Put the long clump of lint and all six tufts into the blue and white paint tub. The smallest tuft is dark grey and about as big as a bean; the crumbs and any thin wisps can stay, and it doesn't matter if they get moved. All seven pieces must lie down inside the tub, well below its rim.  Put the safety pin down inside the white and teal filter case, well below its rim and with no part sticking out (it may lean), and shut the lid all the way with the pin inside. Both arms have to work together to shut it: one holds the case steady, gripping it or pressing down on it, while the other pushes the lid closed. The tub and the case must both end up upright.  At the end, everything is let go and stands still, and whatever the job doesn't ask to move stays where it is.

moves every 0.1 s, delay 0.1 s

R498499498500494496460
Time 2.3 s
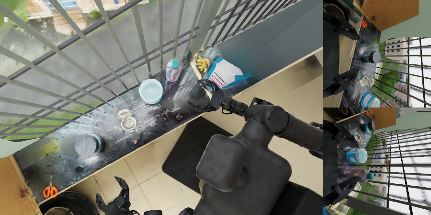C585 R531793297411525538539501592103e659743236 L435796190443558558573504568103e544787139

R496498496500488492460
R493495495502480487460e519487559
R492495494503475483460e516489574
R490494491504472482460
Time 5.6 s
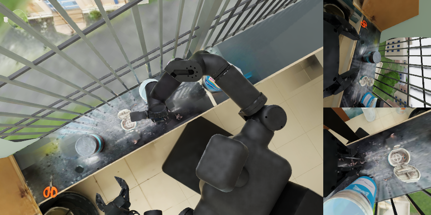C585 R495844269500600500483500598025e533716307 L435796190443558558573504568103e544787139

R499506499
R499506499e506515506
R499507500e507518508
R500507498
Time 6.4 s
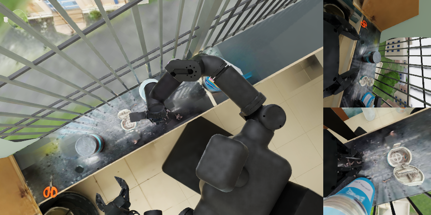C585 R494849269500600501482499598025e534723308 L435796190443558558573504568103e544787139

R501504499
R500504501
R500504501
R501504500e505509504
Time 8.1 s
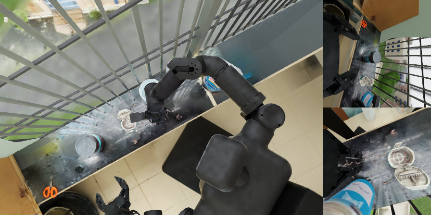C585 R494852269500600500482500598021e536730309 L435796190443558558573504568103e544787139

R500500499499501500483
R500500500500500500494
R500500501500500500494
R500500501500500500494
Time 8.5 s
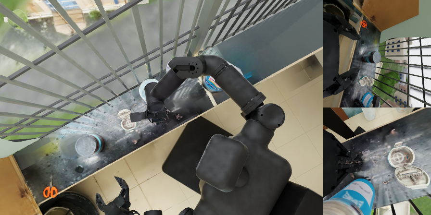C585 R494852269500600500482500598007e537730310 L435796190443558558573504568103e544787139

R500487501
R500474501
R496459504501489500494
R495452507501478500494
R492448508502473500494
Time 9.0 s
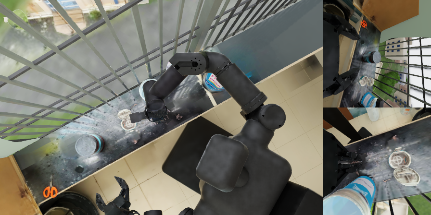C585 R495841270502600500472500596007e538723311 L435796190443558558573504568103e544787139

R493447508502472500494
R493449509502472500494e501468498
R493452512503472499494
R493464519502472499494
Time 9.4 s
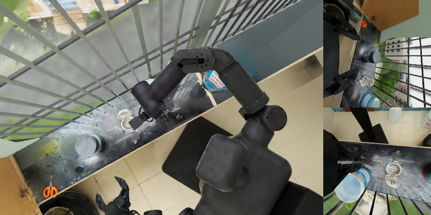C585 R494821274503600504436499577007e537709311 L435796190443558558573504568103e544787139

R491474527502472500494
R493489538502473499494
R492499546502472498494
R496503546503476498494
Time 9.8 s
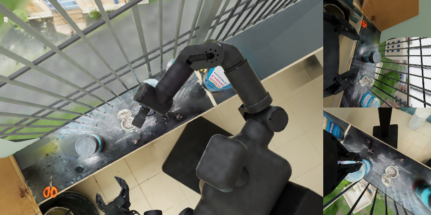C585 R489813286502600507410499543007e542699313 L435796190443558558573504568103e544787139

R496503541503481499494
R498502527502488499494
R499501518501494499494
R499500507500497499494
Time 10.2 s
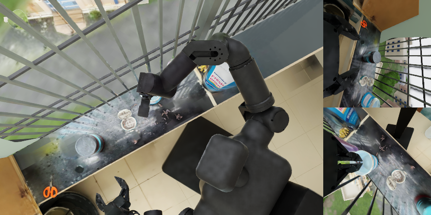C585 R488814299502599510402500519007e546695316 L435796190443558558573504568103e544787139

R499500504
hold
hold
hold
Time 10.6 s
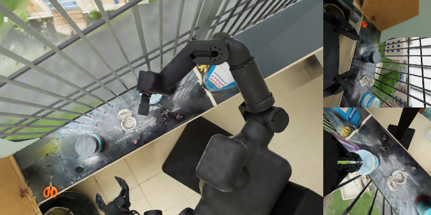C585 R487814300502599510402501517007e546696316 L435796190443558558573504568103e544787139

hold
R499512501
R499524501
R502543499
R501555498
R503554496
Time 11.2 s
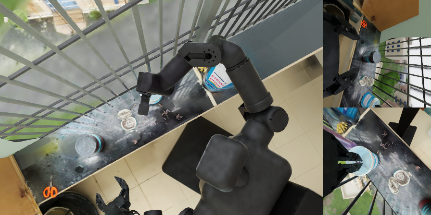C585 R486825301501599510402499518007e543702315 L435796190443558558573504568103e544787139

R503546494
R502530494e496527499
R502519495e500520501
R501510496499500500514
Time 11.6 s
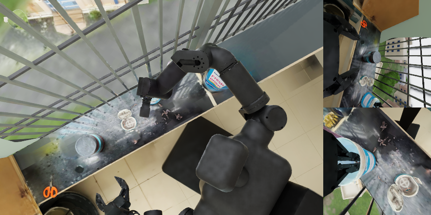C585 R486840300502599511401500517007e539714314 L435796190443558558573504568103e544787139

R501506499500500501510
R500502500500500501508
hold
hold
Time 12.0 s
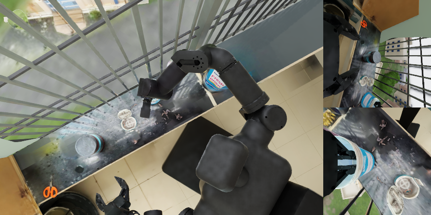C585 R487842300502599511401500517016e539716314 L435796190443558558573504568103e544787139

hold
hold
R500486499499504500500
R500471499499507500500
R496449501499511502500
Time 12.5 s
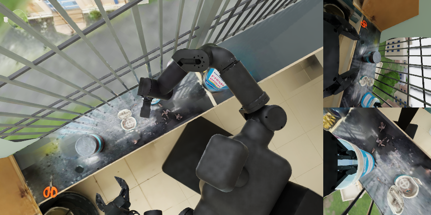C585 R488839299503600510402501520016e540714315 L435796190443558558573504568103e544787139

R496436501499514502500
R485434495498517503509
R475439488498518503509
R458464475498517503506
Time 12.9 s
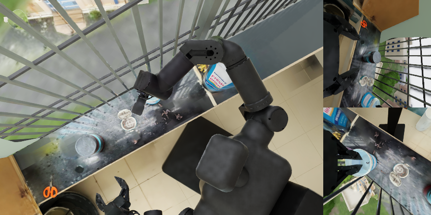C585 R486816298503600506409501542020e543704315 L435796190443558558573504568103e544787139

R443486465499515503500
R450518464498516502500
R461538471497518502500e468551465
R483558484497518500500e482560477
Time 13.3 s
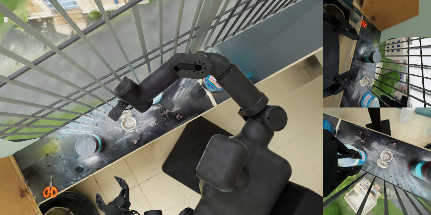C585 R466814287500600504422497563024e532709304 L435796190443558558573504568103e544787139

R497568490496517500500
R505566494497513499500
R505558495498510499500
R502539494498505500500
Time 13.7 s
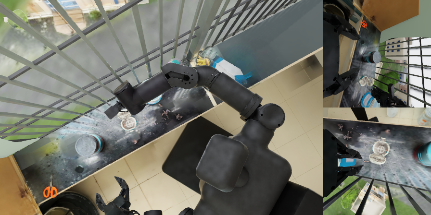C585 R463838285500600501438499578024e528729297 L435796190443558558573504568103e544787139

R502524496
R500510499
R501503498
hold
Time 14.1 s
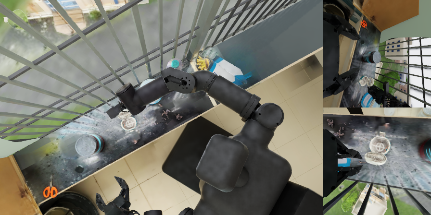C585 R463846284499600500440500580024e528736294 L435796190443558558573504568103e544787139

hold
hold
hold
hold
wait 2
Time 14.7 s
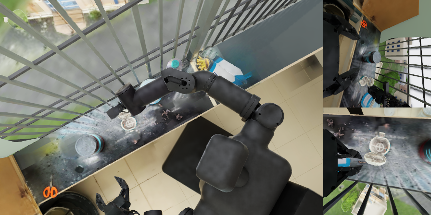C585 R463846284499600500440500580024e528736293 L435796190443558558573504568103e544787139

hold
R500507500
R500514499
R501514499
R501510499501499499500
R500505500
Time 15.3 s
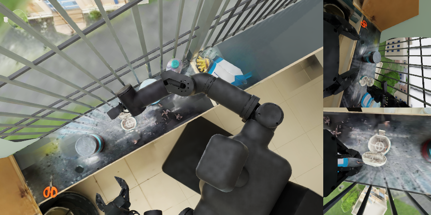C585 R463850284500600500440500580024e527738291 L435796190443558558573504568103e544787139

R501504496
R500502499499501500476
R500501499499501500476
R500500500500500500484
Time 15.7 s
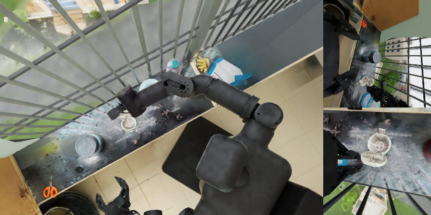C585 R463851284500600500440500580014e527740290 L435796190443558558573504568103e544787139

R500500500500500500490
R500500500500500500491
R500500500500500500491
R500487500
R500475500
R497455503501493500491
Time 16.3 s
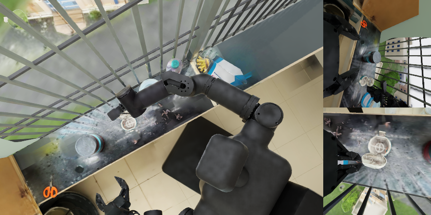C585 R464849283501600500439501580010e528738292 L435796190443558558573504568103e544787139

R497443504502485500491
R495436505503481500491
R497436506504480500491
R506442512504477500491e513454523
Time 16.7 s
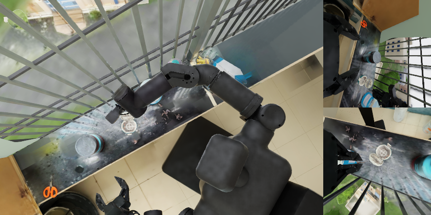C585 R464827282503600501424501565010e529723299 L435796190443558558573504568103e544787139

R516448519504475500491e522456529
R534473529504478499491
R544494537504479499491
R546505535503483498491
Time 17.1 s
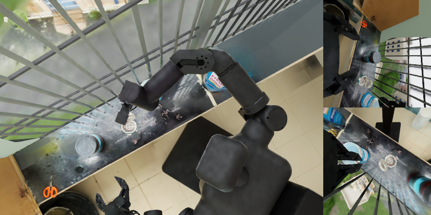C585 R472812290501600507406499535011e537707310 L435796190443558558573504568103e544787139

R540504529502486498490
R526502519501491499490
R516501513501496499490
R506500505
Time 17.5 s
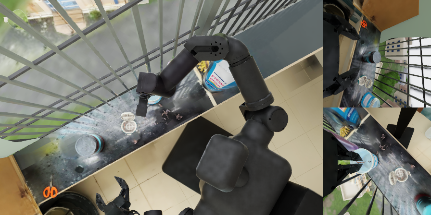C585 R486814300502599510402500518011e548702319 L435796190443558558573504568103e544787139

R502500502
hold
hold
R501512502
R501524502
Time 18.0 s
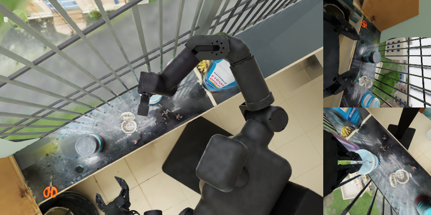C585 R486814300502599511402500517011e548703320 L435796190443558558573504568103e544787139

R503543502
R503555501
R506553502
R505545502
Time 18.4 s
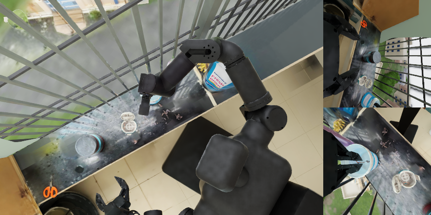C585 R487830302501599511402499517011e546712319 L435796190443558558573504568103e544787139

R502530502
R502519500
R500510500500499500514
R500506499499499500510
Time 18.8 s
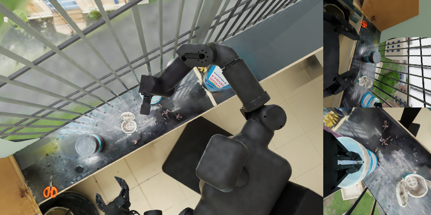C585 R487841303502599511402500517011e544719318 L435796190443558558573504568103e544787139

R500503499500500501508
hold
hold
hold
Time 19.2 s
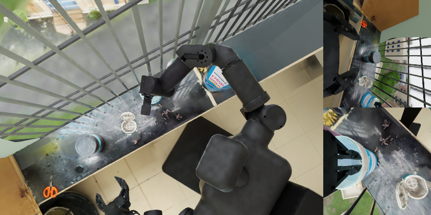C585 R487842303501599511401500517019e544720318 L435796190443558558573504568103e544787139

hold
R500485500499502500500
R500469500499503500500
R496447501499505501500
R496434501498506502500
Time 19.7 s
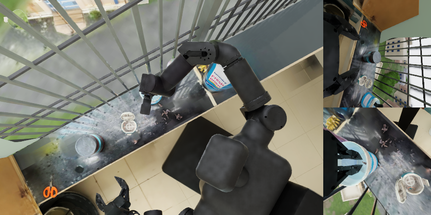C585 R489835302503600509402501521020e546715319 L435796190443558558573504568103e544787139

R500436487498507503500
R508446472498508502500
R517470451498506502500
R521488441499505502500
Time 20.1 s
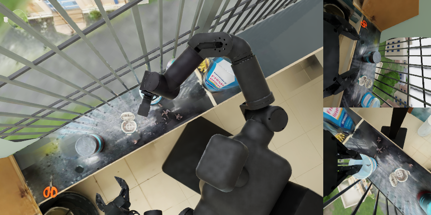C585 R492813295502600506405500532020e550705321 L435796190443558558573504568103e544787139

R524513438497505500500
R521528441497506501500
R516550462496506500500
R509564476495505500500e492544491
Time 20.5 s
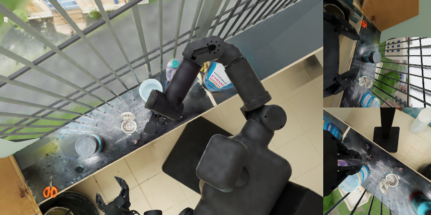C585 R499819274500600504409498542020e545716319 L435796190443558558573504568103e544787139

R508565491498507499500e495535491
R507559495499505498500
R505540496498503499500
R505525498
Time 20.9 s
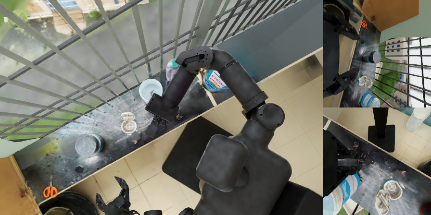C585 R501842270500600500413500549020e543731316 L435796190443558558573504568103e544787139

R501510499
R501504499
R500500498
hold
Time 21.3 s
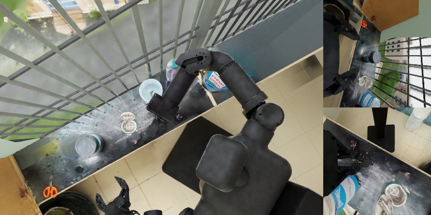C585 R502846270500600500413500550020e544734315 L435796190443558558573504568103e544787139

hold
R499507499500501500500
R498514498
R499513499
R501509499
R501505499
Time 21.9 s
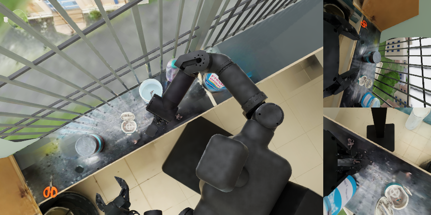C585 R501850270500600500414500550020e543736314 L435796190443558558573504568103e544787139

R501503499
R500502500500500500480
R500501500500500500480
R500500499500499500488
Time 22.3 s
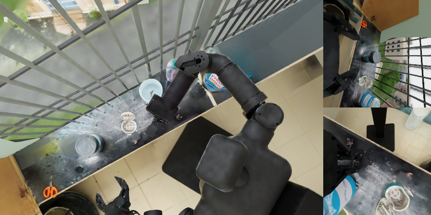C585 R501851269500600500414500550009e543737314 L435796190443558558573504568103e544787139

hold
hold
hold
R500487500
R500475500
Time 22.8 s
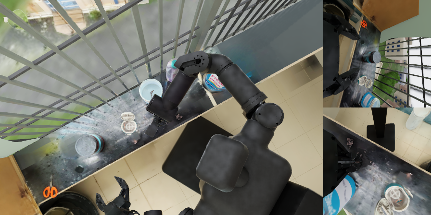C585 R502851269500600500413500550005e543735314 L435796190443558558573504568103e544787139

R496456505502495500496
R494443507503490500496
R491436509503486501496
R492435511503485502496
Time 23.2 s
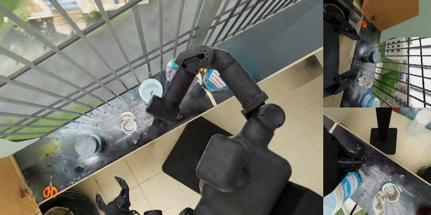C585 R502833269502600501409502541005e542723316 L435796190443558558573504568103e544787139

R488442523504484501496
R483449533505482501496e514436501
R477473550505484501496
R474494560505485501496
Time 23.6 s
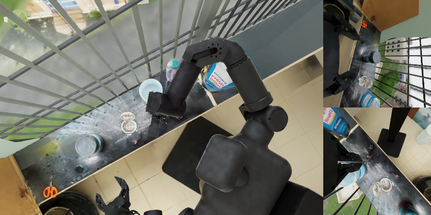C585 R497813277501600505401500515005e545702317 L435796190443558558573504568103e544787139

R480504558504489500496
R484505547503492499496
R488503532502495499496
R493502520501497500496
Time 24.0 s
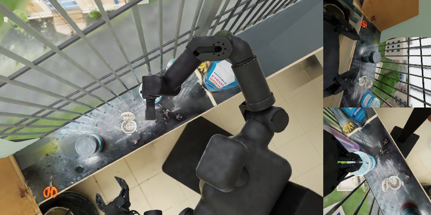C585 R488813297500600509400500498005e549697319 L435796190443558558573504568103e544787139

R497500509
R499499504
R499499502
R499499501
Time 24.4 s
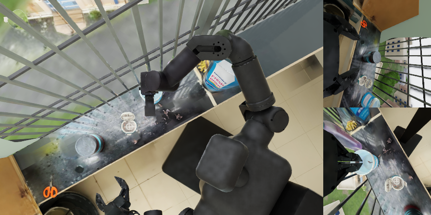C585 R487814300500600510400500496005e549698319 L435796190443558558573504568103e544787139

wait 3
R500511502
R500524503
R502543501
R503555498
R505553495
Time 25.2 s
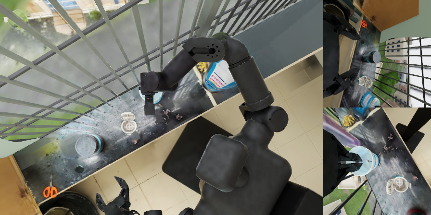C585 R486825302498599510400499497005e547704319 L435796190443558558573504568103e544787139

R504546493
R502531493
R503520495
R501510497500500500514
